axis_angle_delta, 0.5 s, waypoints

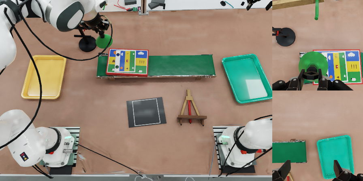R 587 -542 409, -4 0 -100, -4 -100 0, 88. L 513 229 376, 25 -3 -97, -8 -100 1, 31. Camera -39 29 1042, 32 3 -95, -1 -100 -3

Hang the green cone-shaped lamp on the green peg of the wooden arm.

right position: 0.0 0.0 0.0
left position: 7.5 -1.6 3.6; rotation: 0.36 0.78 -0.50 1.9; gripper: 0.0
